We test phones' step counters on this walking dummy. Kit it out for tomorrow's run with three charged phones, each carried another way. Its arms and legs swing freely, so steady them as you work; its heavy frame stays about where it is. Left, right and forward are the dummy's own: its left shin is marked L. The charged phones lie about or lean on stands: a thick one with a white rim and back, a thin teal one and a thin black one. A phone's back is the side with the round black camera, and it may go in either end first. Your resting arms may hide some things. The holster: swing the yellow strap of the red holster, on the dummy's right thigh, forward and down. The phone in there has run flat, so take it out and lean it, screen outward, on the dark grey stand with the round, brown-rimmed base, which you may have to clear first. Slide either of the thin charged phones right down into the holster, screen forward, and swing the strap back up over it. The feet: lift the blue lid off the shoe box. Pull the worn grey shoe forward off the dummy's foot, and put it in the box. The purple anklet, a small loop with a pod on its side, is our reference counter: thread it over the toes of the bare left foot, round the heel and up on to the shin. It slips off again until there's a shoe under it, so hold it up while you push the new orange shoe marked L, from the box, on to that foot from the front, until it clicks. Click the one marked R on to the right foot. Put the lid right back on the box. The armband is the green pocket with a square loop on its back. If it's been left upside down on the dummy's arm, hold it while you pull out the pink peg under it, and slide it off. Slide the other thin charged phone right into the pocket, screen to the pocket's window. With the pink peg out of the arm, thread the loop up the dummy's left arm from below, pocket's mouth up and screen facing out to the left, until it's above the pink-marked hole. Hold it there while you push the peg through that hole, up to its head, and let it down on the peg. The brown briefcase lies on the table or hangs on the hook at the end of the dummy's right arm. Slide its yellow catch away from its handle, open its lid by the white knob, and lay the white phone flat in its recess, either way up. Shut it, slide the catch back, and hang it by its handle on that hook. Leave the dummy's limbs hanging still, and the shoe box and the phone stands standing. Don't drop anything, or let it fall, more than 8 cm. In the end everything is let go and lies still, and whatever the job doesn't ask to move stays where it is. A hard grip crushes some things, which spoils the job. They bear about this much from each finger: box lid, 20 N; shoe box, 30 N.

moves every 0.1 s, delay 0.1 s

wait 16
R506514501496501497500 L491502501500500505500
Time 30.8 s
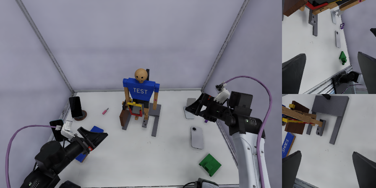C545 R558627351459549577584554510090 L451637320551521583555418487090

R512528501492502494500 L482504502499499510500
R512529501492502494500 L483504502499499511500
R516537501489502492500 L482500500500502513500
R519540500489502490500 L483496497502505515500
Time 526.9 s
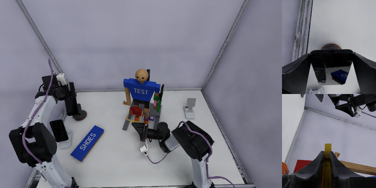C545 R479672356401504515491406467012 L377652398485561578598500519071

L502503499
L501502500
hold
hold
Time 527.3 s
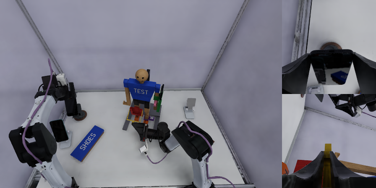C545 R479672356401504515491406467012 L377653398486563577598499518071

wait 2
L500506508
L499513516
L499519522
L499519525
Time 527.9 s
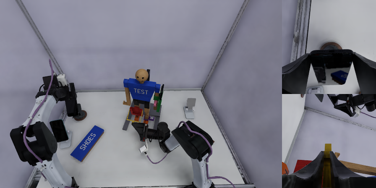C545 R479672356401504515491406467012 L377656399486564576598499518071

L500510519503499501490
L499502517504499502490
L500497516506499502490
L500494514506499502490
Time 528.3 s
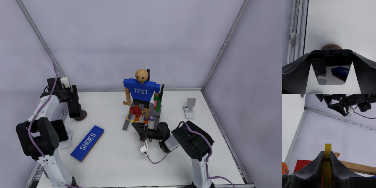C545 R479672356401504515491406467012 L376663403487566574598499518071

L501499512505499502490
L502503509504499502490
L502503508503499501490
L503506505
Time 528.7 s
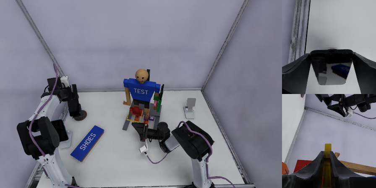C545 R479672356401504515491406467012 L375663405486564576598499518071

L503510501
L503511500
L504513498
L504513497
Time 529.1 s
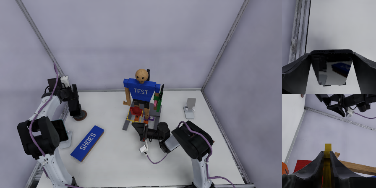C545 R479672356401504515491406467012 L375664405486563576598499518071

L504509498
L503505499
L503500500
L503499500
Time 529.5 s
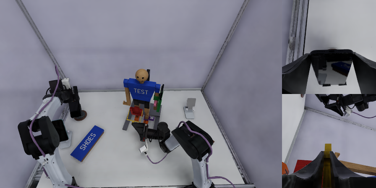C545 R479672356401504515491406467012 L375667405487564575598499518071

L503499500
L503500499
L503499499
L504498498
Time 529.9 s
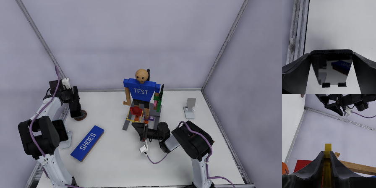C545 R479672356401504515491406467012 L375667405486563576598499519071

L504498498
L503498498500499500517
L502499498500500499517
L501498498500500499516
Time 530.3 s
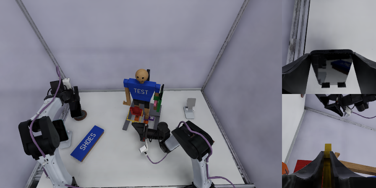C545 R479672356401504515491406467012 L376667405485562577598500519078

L499498498
L499498498
L499500498
L499501499
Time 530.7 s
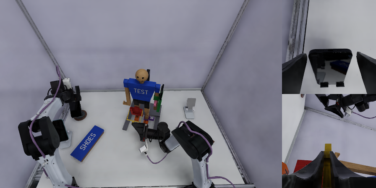C545 R479672356401504515491406467012 L376667405485562577598500519086

L499502499
L500502499
L500502499
L501502499
L501502499
L501502499
L501502499
L500502499
L500502499
L500502499
L500502499
hold
L502493488
L503484477
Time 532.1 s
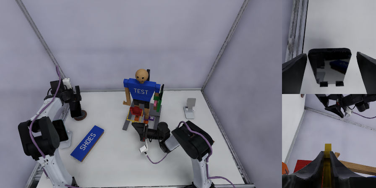C545 R479672356401504515491406467012 L377667405486562577598499519086

L502477465499499500500
L497468461
L493472466
L488482463499498501500
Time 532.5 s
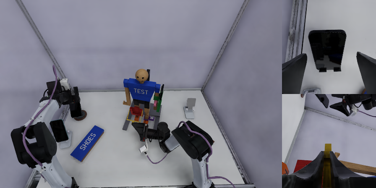C545 R479672356401504515491406467012 L379659396486562577598499519086

L487492460497498501500
L488498459495498501500
L489496456496499501500
L490493456497499501500
